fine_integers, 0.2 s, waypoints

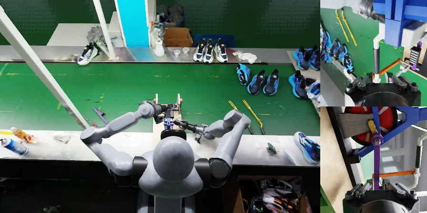R 478 -35 76, 36 93 -4, 12 -1 99, 23. L 502 -42 249, 50 -62 -61, 0 70 -71, 29. Camera -192 33 1330, 54 2 -84, 3 -100 -1
47810,-3538,7566,5199,20785,20507,2283,50177,-4201,24872,-2746,24395,-10245,2888

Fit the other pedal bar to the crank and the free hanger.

47549,-4055,7502,5221,20804,20487,2366,50172,-4201,24851,-2750,24403,-10240,2776
